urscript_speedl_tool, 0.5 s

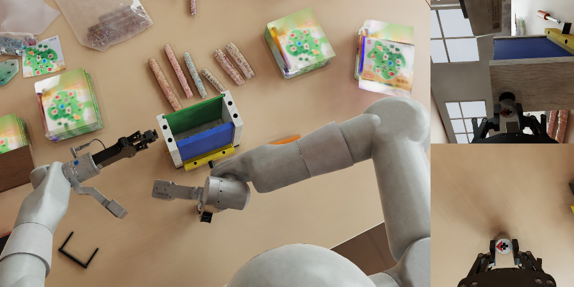R -31 1101 155, -21 98 3, 12 -1 99, 23. L -161 970 301, 89 0 46, 0 100 0, 24. Camera 1126, 0 96 28, 100 0 0

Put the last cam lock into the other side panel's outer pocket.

speedl(in_tool([0.015, 0.021, -0.090, 0.02, 0.02, 0.09]), a=5) # right
rq_move(255) # right
speedl(in_tool([0.000, 0.000, 0.000, 0.00, 0.00, 0.00]), a=5) # left
rq_move(255) # left
